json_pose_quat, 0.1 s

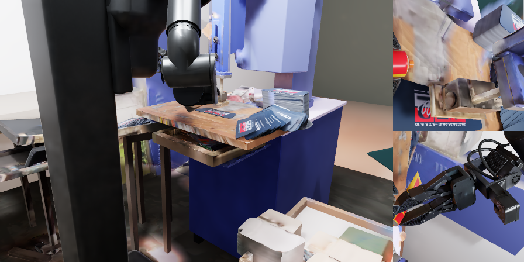R 280 43 159, 66 75 -5, 68 -56 48, 11. L 447 151 110, 37 -74 -56, -91 -17 -37, 29. Camera -658 -868 362, 70 64 -31, 67 -74 0
{"right": {"position": [0.280, 0.043, 0.159], "rotation": [0.122, -0.565, -0.452, -0.680], "gripper": 0.011}, "left": {"position": [0.447, 0.151, 0.110], "rotation": [0.147, 0.621, -0.629, 0.443], "gripper": 0.029}}

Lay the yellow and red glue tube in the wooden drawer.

{"right": {"position": [0.265, 0.031, 0.145], "rotation": [0.087, -0.550, -0.468, -0.686], "gripper": 0.000}, "left": {"position": [0.416, 0.139, 0.119], "rotation": [0.165, 0.544, -0.702, 0.430], "gripper": 0.000}}
